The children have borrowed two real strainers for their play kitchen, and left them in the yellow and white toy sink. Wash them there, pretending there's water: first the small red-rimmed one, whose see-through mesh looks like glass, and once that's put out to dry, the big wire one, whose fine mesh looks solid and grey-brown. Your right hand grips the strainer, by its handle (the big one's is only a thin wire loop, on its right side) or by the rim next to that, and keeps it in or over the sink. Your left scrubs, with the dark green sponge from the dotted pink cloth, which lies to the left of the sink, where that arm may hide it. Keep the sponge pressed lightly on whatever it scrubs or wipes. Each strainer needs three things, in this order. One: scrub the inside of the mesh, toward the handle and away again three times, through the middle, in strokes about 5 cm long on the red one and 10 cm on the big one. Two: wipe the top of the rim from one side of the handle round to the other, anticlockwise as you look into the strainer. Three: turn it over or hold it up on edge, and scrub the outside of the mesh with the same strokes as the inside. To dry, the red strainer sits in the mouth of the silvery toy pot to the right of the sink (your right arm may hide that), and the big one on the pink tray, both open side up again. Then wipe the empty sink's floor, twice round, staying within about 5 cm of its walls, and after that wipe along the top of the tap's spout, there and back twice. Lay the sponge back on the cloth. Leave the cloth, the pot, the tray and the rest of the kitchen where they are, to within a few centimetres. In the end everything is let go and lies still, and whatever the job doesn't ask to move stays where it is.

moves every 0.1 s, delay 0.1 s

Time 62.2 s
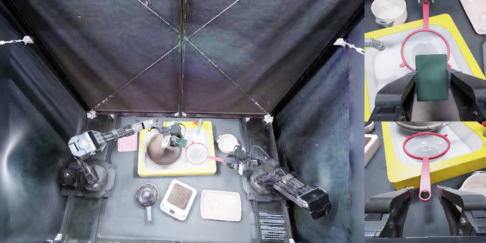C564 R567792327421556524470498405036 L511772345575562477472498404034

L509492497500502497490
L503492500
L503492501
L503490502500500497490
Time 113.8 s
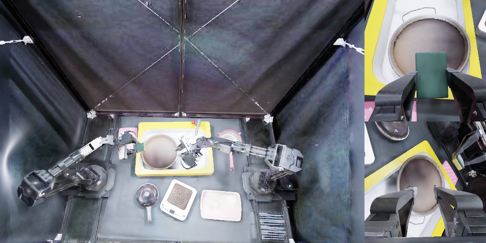C564 R499765329428569495562561451026 L453773340576563512512504401034

R513535537522463470500 L524502499498487497490
R519539543519467470500 L520501499499490496490
R515546533511479478500 L511499502500493497490
R508549521505488486500 L505497504501496498490
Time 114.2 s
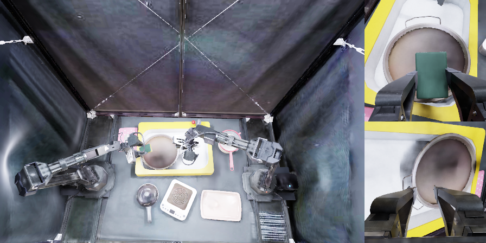C564 R505781342462592490592538500026 L460774338576561520527498404034

R501540509502495494500 L502496504
R497530503 L502497503
R495512498 L502497503
R495502494499498501500 L502498502
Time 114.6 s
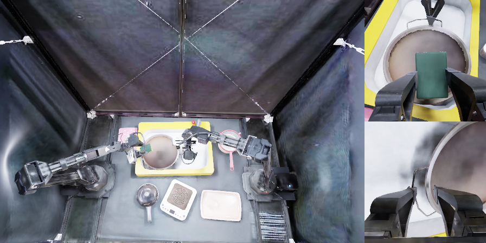C564 R506795347471595492595529508026 L461773338577561522528498404034

R496496492 L502497503
R496495493 L502498502
R496494494 L502498502
R497495494 L502497502
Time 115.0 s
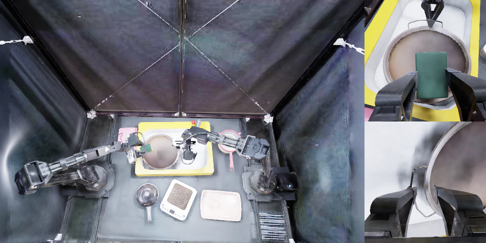C564 R506797347472596492595529508026 L461773338577561522529498404034

R496494493 L502498502
R496494493 L502497503
R496494494 L501498502
R496493494 L501498503
R496493494 L502498502
R497494494 L502498502
R496493494 L502498503
R497494494 L502497502
R496493494 L502498502
R496494494 L502498502
R496493493 L501498502
R496493494 L502497502
R497493494 L501498502
R496493494 L502497503
R496494494 L502498502
R496493494 L502497502
R497494494 L502497502
R497493494 L502498502
R496493494 L501498503
R496494494 L502498502
R497493494 L502498502
R496493494 L502498503
R496493495 L502498503
R496492494 L502498502
R496494494 L501498502
R496493494 L502497502
R497494494 L502497502
R496493495 L502498502
R496494494 L502498502
R498497495499499507500 L502497502
R501500497498498513500 L501498502
